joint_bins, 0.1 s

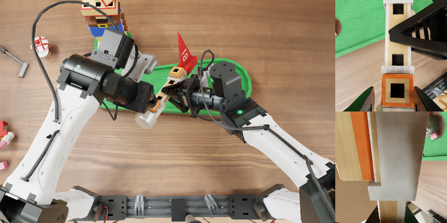R joints 28 84 45 7 -39 89, 300 29 182, 29 87 -40, -45 -25 -86, 16. L joints -23 86 86 -75 21 -3, 262 78 231, 8 -43 -90, -39 -84 37, 38. Camera 32 22 907, 28 1 -96, -1 -100 -1

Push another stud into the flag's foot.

128 128 128 128 128 128 0 133 127 139 113 128 132 99
